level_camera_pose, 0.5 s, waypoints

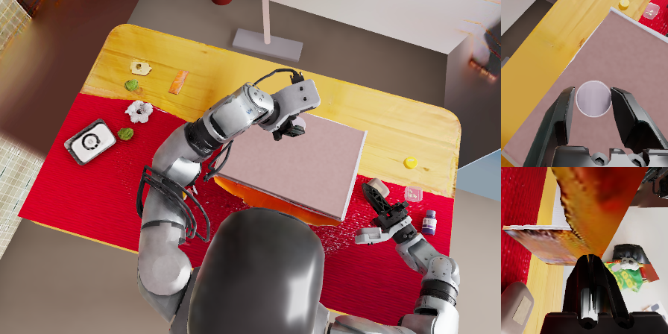R 251 693 175, -55 2 84, 2 -100 4, 0. L 96 612 291, 62 77 16, 25 0 -97, 37. Camera 787, 0 95 31, 100 1 0
R563673294445502584502400504000 L524653323562577516525500403037

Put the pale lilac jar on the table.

L503650325562577517527499404000
